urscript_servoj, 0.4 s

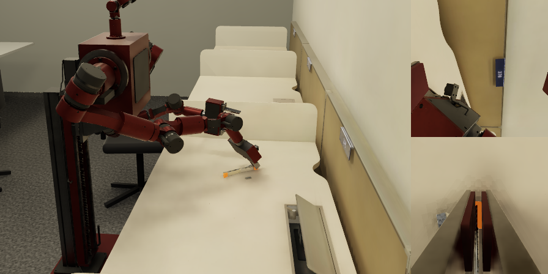R joints 146 -128 -98 -22 -17 50 6, 536 199 23, 48 31 -82, 54 -84 0, 4. L joints -60 -117 101 -141 -22 39 -36, 442 301 185, 96 -26 -10, 7 -12 99, 92. Camera 516 -1778 871, -10 93 -34, 99 10 0
servoj([2.5497, -2.2368, -1.7026, -0.3840, -0.2983, 0.8774, 0.1111]) # right
rq_move(243) # right
servoj([-1.0457, -2.0341, 1.7586, -2.4685, -0.3774, 0.6825, -0.6286]) # left
rq_move(1) # left

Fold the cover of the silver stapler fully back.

servoj([2.5523, -2.2369, -1.7028, -0.3774, -0.2983, 0.8750, 0.1124]) # right
rq_move(202) # right
rq_move(0) # left
